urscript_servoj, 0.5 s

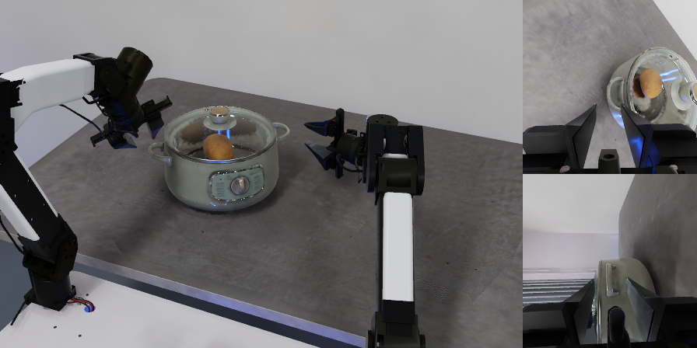R joints 18 145 100 45 -57 86, 542 19 118, 28 96 -4, 2 -4 -100, 43. L joints -7 70 57 -44 -9 -52, 312 291 167, 54 9 -84, 64 -69 34, 35. Camera -674 -375 847, 77 32 -55, 38 -92 0
servoj([0.3213, 2.5289, 1.7506, 0.7848, -0.9967, 1.5092]) # right
rq_move(130) # right
servoj([-0.1141, 1.2130, 0.9966, -0.7624, -0.1505, -0.9010]) # left
rq_move(153) # left

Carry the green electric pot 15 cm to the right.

servoj([0.3927, 2.5914, 1.8837, 0.7064, -0.9206, 1.5103]) # right
rq_move(157) # right
servoj([-0.0808, 1.3170, 0.9225, -0.5781, -0.1300, -0.8688]) # left
rq_move(164) # left
